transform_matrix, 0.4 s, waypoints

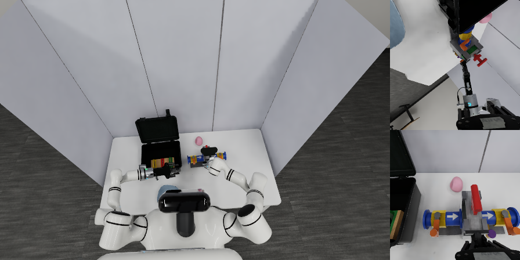R 447 -135 140, 50 4 -86, 7 -100 0, 14. L 349 68 270, 21 -94 -25, 82 3 58, 43. Camera -125 -44 1376, 56 -1 -83, -4 -100 -2
right matrix: 0.861 0.070 0.503 0.447 0.058 -0.998 0.039 -0.135 0.505 -0.004 -0.863 0.140; gripper: 0.014
left matrix: 0.540 0.815 0.209 0.349 0.327 0.025 -0.945 0.068 -0.776 0.578 -0.253 0.270; gripper: 0.043

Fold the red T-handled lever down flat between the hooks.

right matrix: 0.861 0.070 0.503 0.448 0.058 -0.998 0.039 -0.134 0.505 -0.004 -0.863 0.140; gripper: 0.030
left matrix: 0.540 0.816 0.209 0.349 0.327 0.026 -0.945 0.068 -0.776 0.578 -0.253 0.270; gripper: 0.044
